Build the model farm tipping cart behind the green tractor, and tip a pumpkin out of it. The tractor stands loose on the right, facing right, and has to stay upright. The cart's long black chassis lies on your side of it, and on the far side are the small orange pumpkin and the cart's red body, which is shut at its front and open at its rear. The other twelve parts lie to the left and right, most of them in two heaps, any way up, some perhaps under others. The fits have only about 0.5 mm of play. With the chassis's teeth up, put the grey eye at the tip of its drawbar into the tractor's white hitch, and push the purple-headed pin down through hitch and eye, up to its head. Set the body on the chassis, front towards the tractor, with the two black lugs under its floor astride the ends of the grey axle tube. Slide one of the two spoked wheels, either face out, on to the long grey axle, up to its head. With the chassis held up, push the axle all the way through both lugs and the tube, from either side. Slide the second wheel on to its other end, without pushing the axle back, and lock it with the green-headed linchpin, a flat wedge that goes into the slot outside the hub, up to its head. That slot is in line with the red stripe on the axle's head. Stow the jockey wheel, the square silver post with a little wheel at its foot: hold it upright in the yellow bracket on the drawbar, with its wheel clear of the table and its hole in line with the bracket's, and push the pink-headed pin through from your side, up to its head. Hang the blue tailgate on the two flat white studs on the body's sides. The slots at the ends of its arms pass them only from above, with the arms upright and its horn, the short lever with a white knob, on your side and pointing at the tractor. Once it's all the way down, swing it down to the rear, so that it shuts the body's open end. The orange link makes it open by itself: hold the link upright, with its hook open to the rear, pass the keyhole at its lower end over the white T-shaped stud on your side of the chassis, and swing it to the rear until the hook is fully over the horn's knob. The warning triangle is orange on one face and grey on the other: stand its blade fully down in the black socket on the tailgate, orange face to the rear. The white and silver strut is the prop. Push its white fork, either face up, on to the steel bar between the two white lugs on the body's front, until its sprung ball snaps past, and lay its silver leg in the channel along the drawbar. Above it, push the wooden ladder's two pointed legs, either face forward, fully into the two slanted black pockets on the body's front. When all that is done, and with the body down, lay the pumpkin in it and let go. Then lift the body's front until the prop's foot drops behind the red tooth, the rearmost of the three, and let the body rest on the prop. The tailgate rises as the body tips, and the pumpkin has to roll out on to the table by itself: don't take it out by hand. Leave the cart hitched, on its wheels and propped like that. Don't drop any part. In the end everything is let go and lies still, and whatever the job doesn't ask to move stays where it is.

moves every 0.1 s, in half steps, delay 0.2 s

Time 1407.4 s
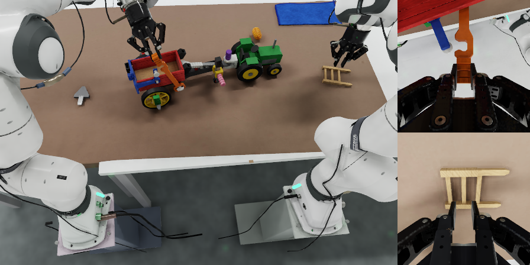C563 R641711432497598482598499482025e617589341 L468670402538550422591465522021e406601350

L505498478496490494490
L505498478496490494490
L507498478496490494490
L507498478496490496490
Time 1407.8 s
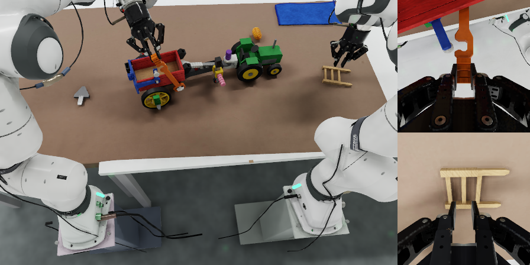C563 R641711432497598482598499482025e617589341 L468670402539550423591464523021e406600349

L507498478496492496490
L507502480496496498490
L507502484
L505502490
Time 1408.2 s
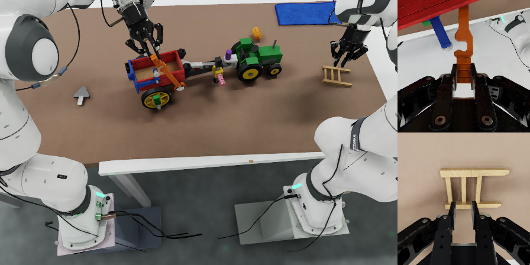C563 R641711432497598482598499482025e617589341 L468669400544550425589462527021e405599346

L504502496
hold
hold
hold
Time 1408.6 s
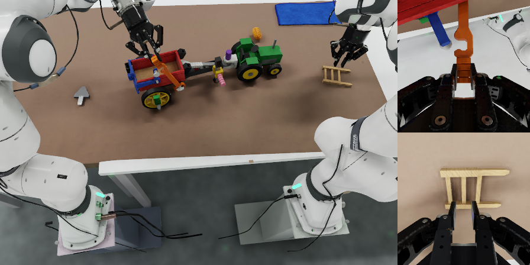C563 R641711432497598482598499482025e617589341 L469669399544549425588462528021e404598345

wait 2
L498502504
L498502504
L496504504
L496504504500502498490
L492506503500502496490
L488506503502500494490
L486508503503500492490
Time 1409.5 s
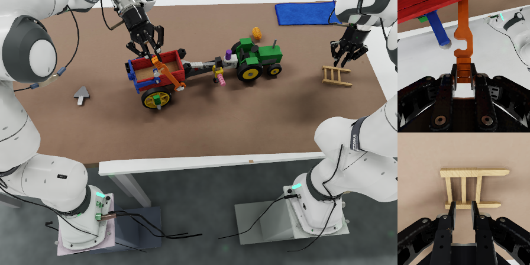C563 R641711432497598482598499482025e617589341 L469669398544548424588462527021e405598345

L484508501503500490490
L482510499505498490490
L482510497505498490490
L482510495505496490490
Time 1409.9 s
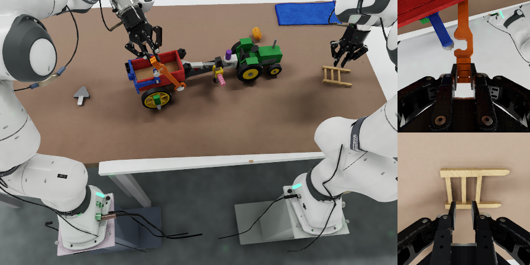C563 R641711432497598482598499482025e617589341 L467670399545547424587458525021e404598346

L484508495505496490490
L484508493505496490490
L484508493505494488490
L484508493507494488490
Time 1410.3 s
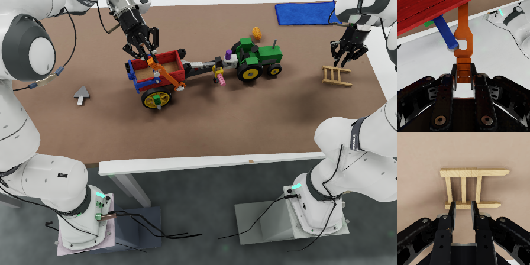C563 R641711432497598482598499482025e617589341 L465672398546545423585454524021e403598346

L485508491507494488490
L485508491507494490490
L483508491509494491490
L485508491509494491490
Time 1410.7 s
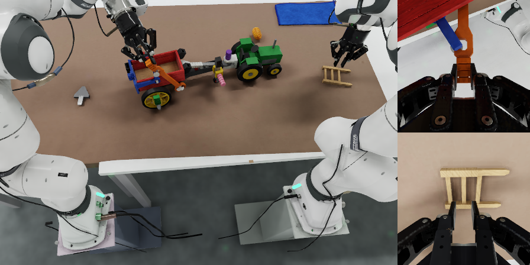C563 R641711432497598482598499482025e617589341 L464673398548543423583450523021e403598346

L485508491509492491490
L487506491509492493490
L489504491508492495490
L492502493508492497490
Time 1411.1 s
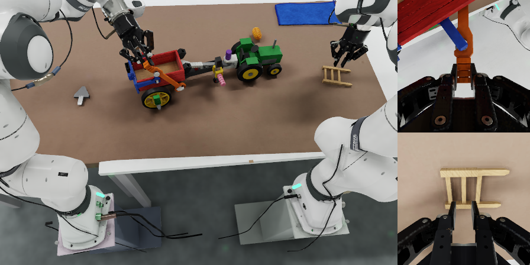C563 R641711432497598482598499481025e617589341 L462674398549541424581445523021e402598346

L494500494508492499490
L496500494506492500490
L496500494506492500490
L496500494506492500490
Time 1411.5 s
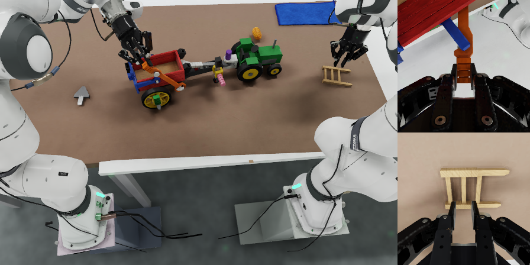C563 R641711432497598482598499481025e617589341 L461674397550541424579444522021e401598346

L498500496506494500490
hold
hold
hold
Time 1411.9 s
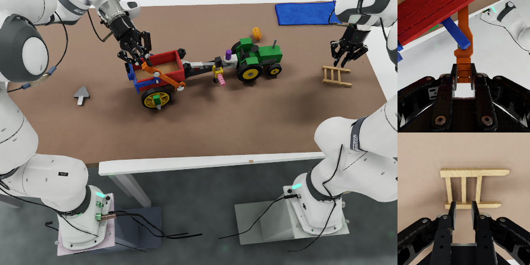C563 R641711432497598482598499481025e617589341 L461674397553543427579443524021e401596343

hold
hold
hold
L498500500498504500517
L498500500498504500517
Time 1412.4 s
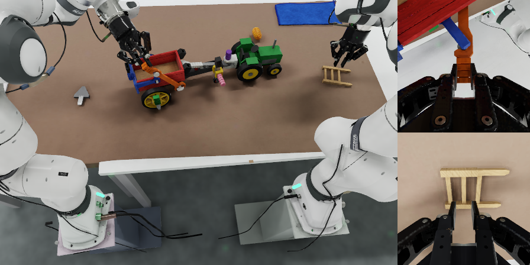C563 R641711432497598482598499481025e617589341 L461674397554544428578443524021e401596342

L498500500498504500517
L500502500498502500510
L502504502
L504504502
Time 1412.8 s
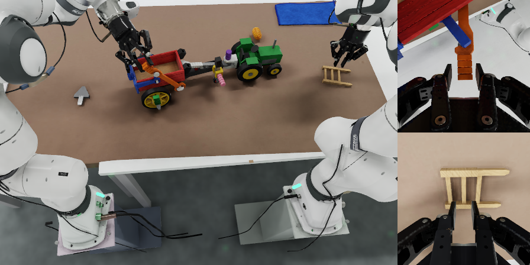C563 R641711432497598482598499481025e617589341 L460674396554543427578442524037e401596342

L504504502
L502504504
L500504506
L500502506
L500502506
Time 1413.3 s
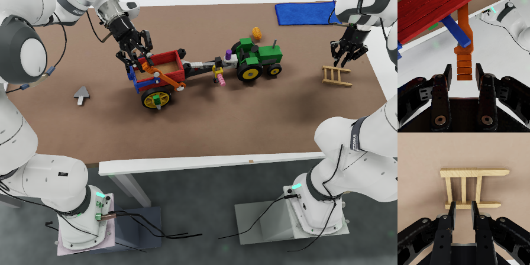C563 R641711432497598482598499481025e617589341 L461674396553543427578442524037e401596342

L497498510
L493494512
L487486519
L480478525
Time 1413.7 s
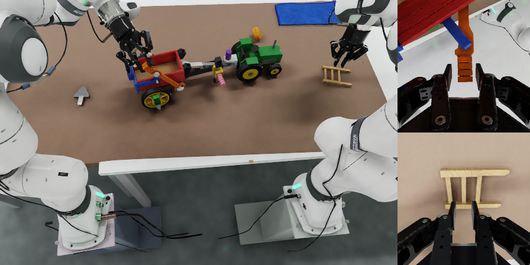C563 R641711432497598482598499481025e617589341 L461674397553543427578442524037e401596343

L470468534
L463460540500502504500
L445472539503502510540
L430486536509502517540
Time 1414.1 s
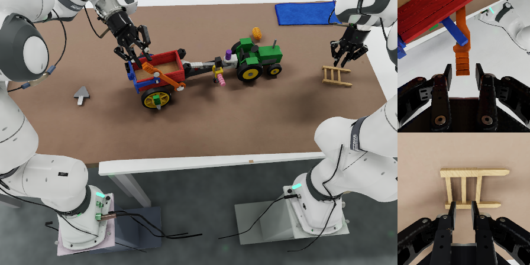C563 R641711432497598482598499481025e617589341 L459671400554543427578441523037e401597344

L414510525515500523540
L407526514518500525535
L409532506519500523524
L410536500523502522512
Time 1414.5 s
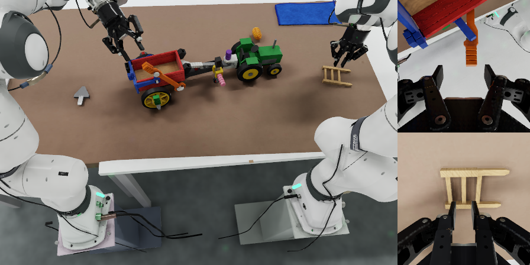C563 R641711432497598482598499481025e617589341 L449670405550549429581445520068e400597345

L408538496527502524500
L410538490529500524500
L409540486529500524500
L405540480529500522500
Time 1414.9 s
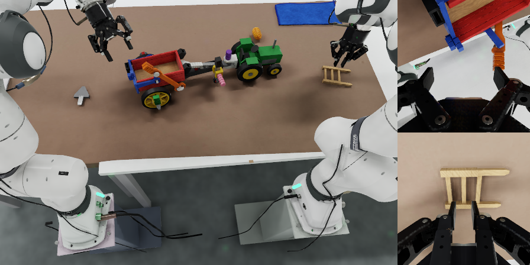C563 R641711432497598482598499481025e617589341 L437676409544560433587453515086e398597344

L405540478529500522500
L405542478529500522500
L405542478529500522500
L407542478529502522500
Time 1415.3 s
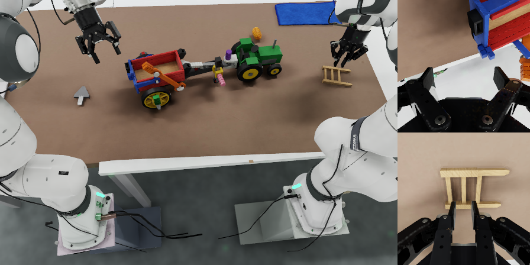C563 R641711432497598482598499481025e617589341 L422683410535573442592463509086e397594339

L407542478529502522500
L405542478529502524500
L407540478529502522500
L407540476529502522500
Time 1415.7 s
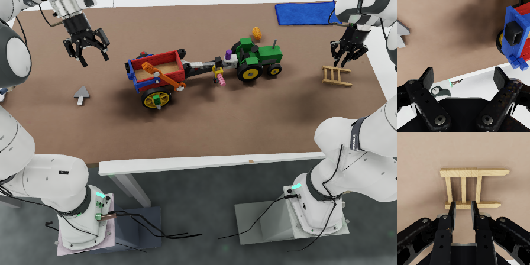C563 R641711432497598482598499481025e617589341 L409690411527583451596472505086e396592333

L405540476529502522500
L409538476529502522500
L407536478529502522500
L413534478529502522500
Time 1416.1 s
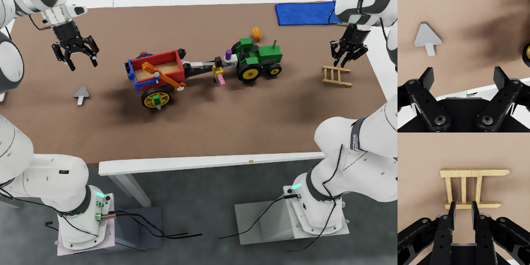C563 R641711432497598482598499481025e617589341 L396697412518590461598482503086e395590328

L429526477525502518500
L439520476521502515500
L447516477519504513500
L455512479517504513500
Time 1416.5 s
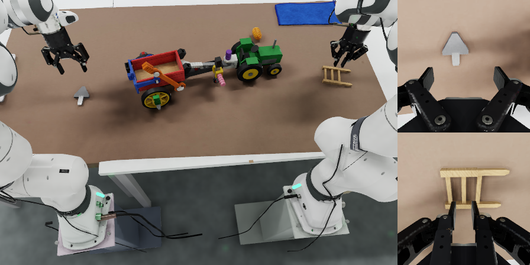C563 R641711432497598482598500481025e617589341 L386702412511595469599490502086e394589324

L461510479515504511500
L465506480513502511500
L469504480513502509500
L475500480511502509500
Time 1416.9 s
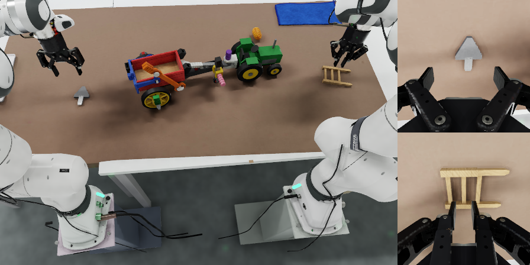C563 R641711432497598482598500481025e617589341 L380705412506596474600494501086e394589322

L477498478512502507500
L477498478512502507500
L477498480512502507500
L477498478509502509500
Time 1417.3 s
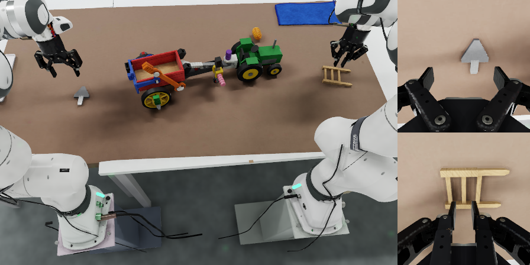C563 R641711432497598482598500481025e617589341 L378707412504597477600496501086e393588321

L477498480509502509500
L483496481510502507500
L487494481510502505500
L489492479508502505500
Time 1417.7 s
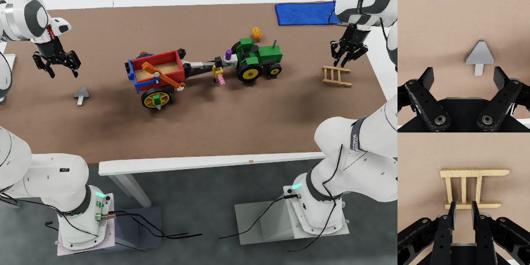C563 R641711432497598482598500481025e617589341 L376708412502598478600498500086e393588321

L491492479508502505500
L491490479508502505500
L491490479506502504500
L493490480506502504500
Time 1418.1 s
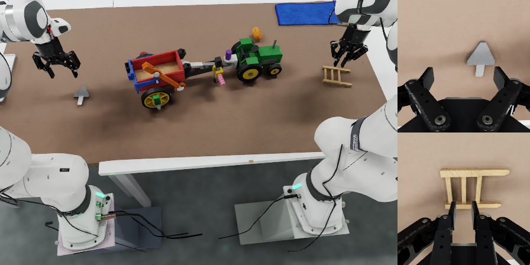C563 R641711432497598482598500481025e617589341 L375708412502598480600498500086e393588320

L497492484
L501494490
L504498496
hold
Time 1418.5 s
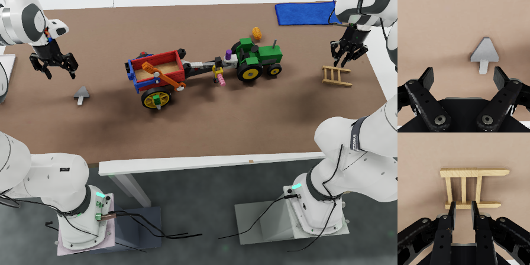C563 R641711432497598482598500481025e617589341 L374707410500598482600500499086e393588316

L500504506
L498504506
L498504506
L498504506
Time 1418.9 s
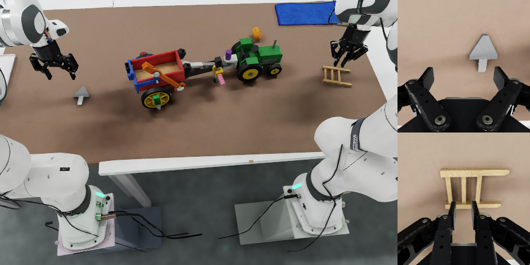C563 R641711432497598482598500481025e617589341 L374706409500598483600500499086e394587314

L498504506
L498504506
L498504506
L500504506
L500504506
L500502506
L500500506
L500498506
L500498504
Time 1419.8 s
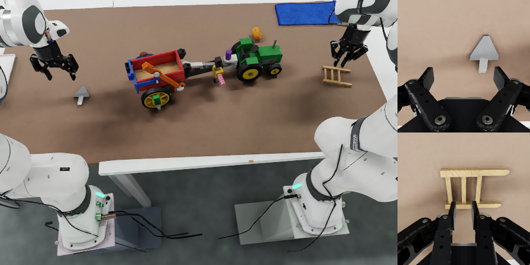C563 R641711432497598482598500481025e617589341 L374707409500598482600500499086e394587315

hold
hold
hold
hold
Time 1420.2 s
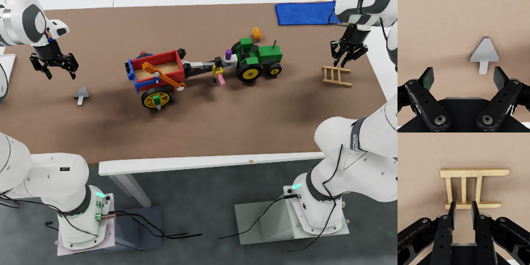C563 R641711432497598482598500481025e617589341 L374707410499598482600501499086e394588316

L512500495
L525500492
L545504485
L564510478
L566526474
L562538470
L542552475
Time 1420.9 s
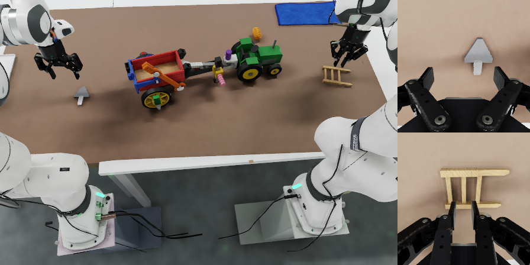C563 R641711432497598482598500481025e617589341 L379708410498598482600501499086e394588316

L526560478
L515564483
L511562487
L511548489
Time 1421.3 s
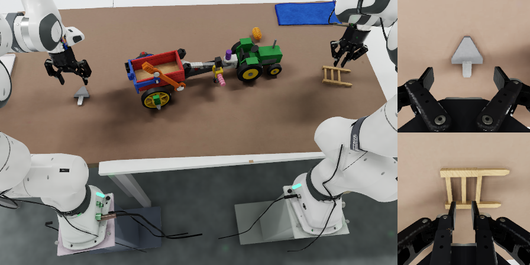C563 R641711432497598482598500481025e617589341 L384715408498598481600502498086e395588318

L509540491
L509532491
L509528491502496496500
L509522491502496496500
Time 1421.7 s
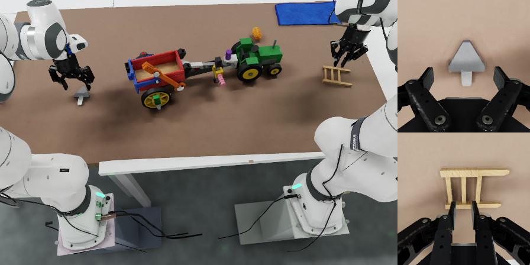C563 R641711432497598482598500481025e617589341 L384721407498598481600502498086e395588321

L509522491502496496500
L509522491502498496500
L509522491502498494500
L509522491502498494500
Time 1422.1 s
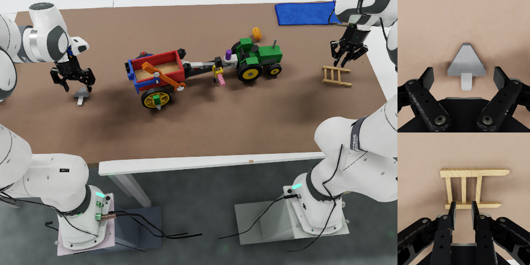C563 R641711432497598482598500481025e617589341 L384723407498598481600502499086e395589323

L509522491502498494500
L509516491502498494500
L509512491502498494500
L509508491502498494500
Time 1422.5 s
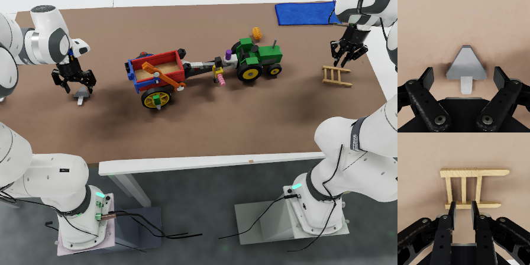C563 R641711432497598482598500481025e617589341 L384726407498598480600502499086e395589324

L509506491504498494500
L509506493504498494500
L509504491502498494500
L509500493
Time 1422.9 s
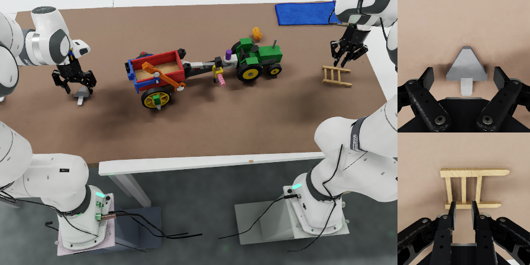C563 R641711432497598482598500481025e617589341 L384727407498598481600502499086e395589325

L508496495
L506494498
L504494498
L502494498
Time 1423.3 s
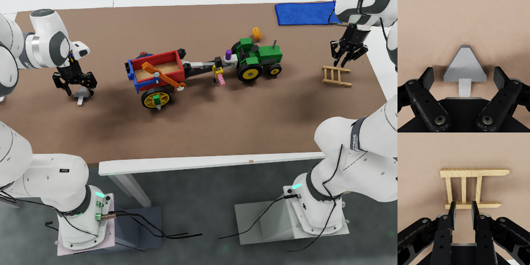C563 R641711432497598482598500481025e617589341 L385728406500598481600500501086e395589325

L500494498
L500494498
L500494498
L500496498
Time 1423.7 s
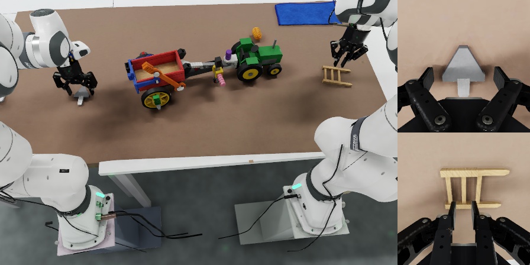C563 R641711432497598482598500481025e617589341 L385727406500598481600500500086e395589325

hold
hold
hold
hold
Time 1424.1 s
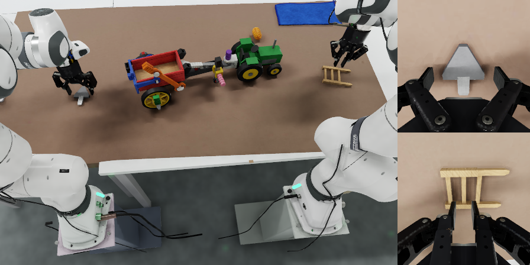C563 R641711432497598482598500481025e617589341 L385727406500598482600500499086e395589324

L500502500500500502460
L500502500500500502460
L500502500500500502460
L500500500500500502460
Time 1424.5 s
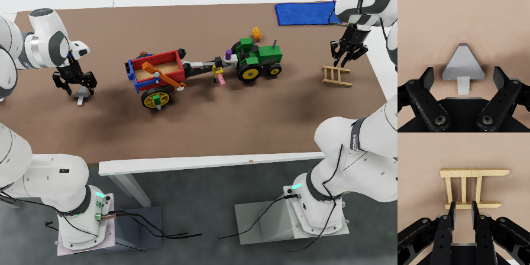C563 R641711432497598482598500481025e617589341 L385727406500598482600500499077e395589324

L498502500500500502460
L498502500500500502460
L498500500500498502460
hold
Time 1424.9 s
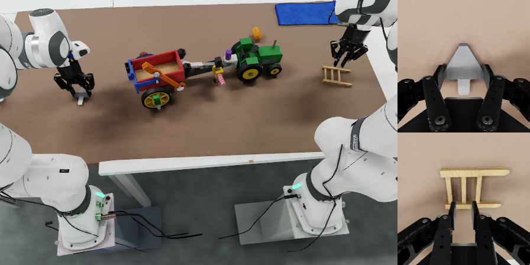C563 R641711432497598482598500481025e617589341 L385727406500598482600500499059e395589323

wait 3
L498492500
L498482500
L498460500
L500438500
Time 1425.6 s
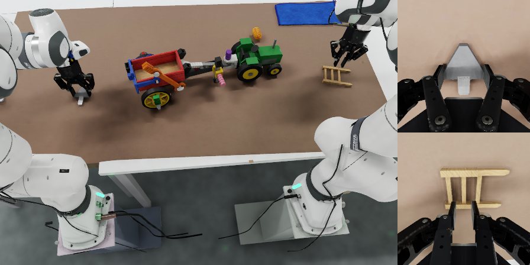C563 R641711432497598482598500481025e617589341 L385727406500598482600500500059e395589323

L504424502498494506490
L510416505497490512490
L517424509497480522490
L525434512496474530490
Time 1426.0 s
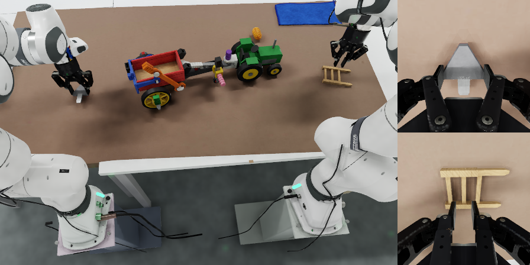C563 R641711432497598482598500481025e617589341 L386721405500598482600500502059e395588319

L531446514496468536490
L533452516496466538490
L529454518498466538490
L527454520500468536490
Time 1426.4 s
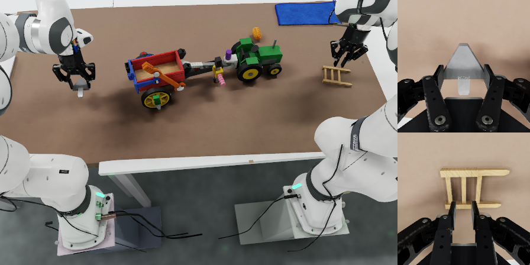C563 R641711432497598482598500481025e617589341 L391711405488597479597516519059e397587314

L521460519500472532490
L517466519500476528490
L511474519498480524490
L509480519499484520490
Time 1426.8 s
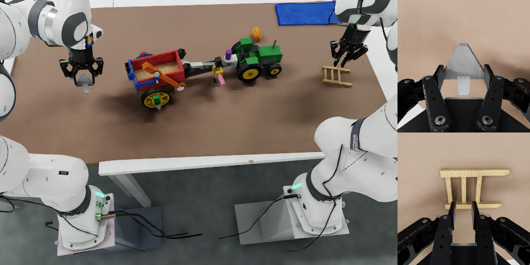C563 R641711432497598482598500481025e617589341 L395706406477595478590529533059e398587314

L505486518497488516490
L505492520497492514490
L501496520495494510490
L501500520495498508490
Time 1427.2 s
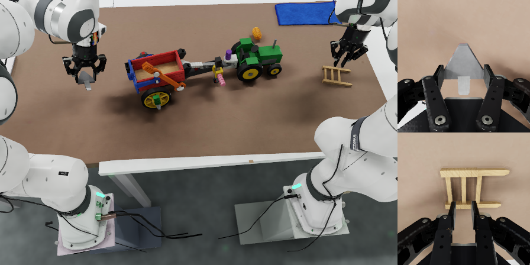C563 R641711432497598482598500481025e617589341 L397702406471593477584536541059e399587314

L499502518494500506490
L497504518494500506490
L497502518494500506490
L499502518496500506490
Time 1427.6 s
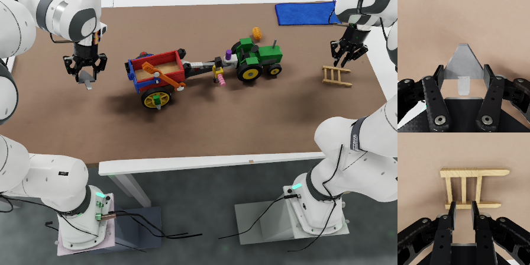C563 R641711432497598482598500481025e617589341 L398702406470593477582537543059e399587315

L501502518
L501504514
L499502508
L500500502
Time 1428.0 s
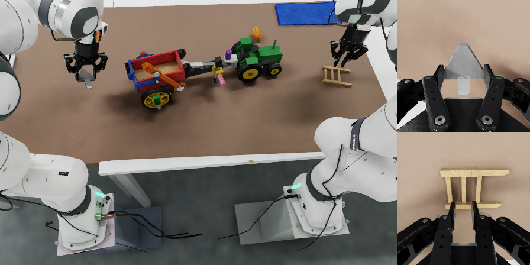C563 R641711432497598482598500481025e617589341 L397702408468592475582540542059e400588317

hold
L498496496
L498496494
L498496494
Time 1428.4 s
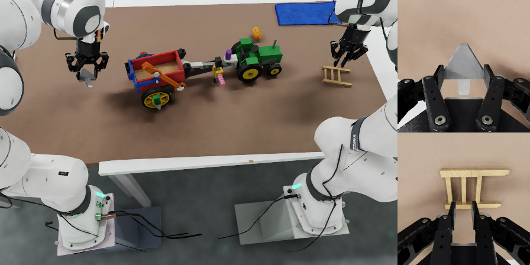C563 R641711432497598482598500481025e617589341 L398703409468591474581540542059e400588320

L498496494
L498496494
L498496494
L498496494
L500490494502498502490
L500484494502494506490
L502472496505486516490
L506460498506478526490
L512448503508472533490
L516442507510470537490
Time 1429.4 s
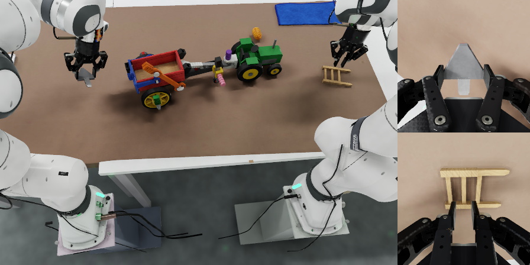C563 R641711432497598482598500481025e617589341 L397699408463589474576545548059e400588319

L515440511512470537490
L515444513514470537490
L517448517514470537490
L519452517514470539490
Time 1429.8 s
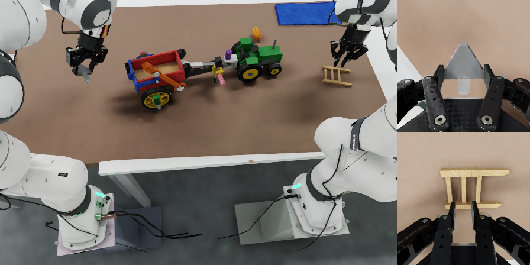C563 R641711432497598482598500481025e617589341 L398691407452583473560554560059e402588318

L527460522514470539490
L535466524514472539490
L544476529516472539490
L550480531516474539490
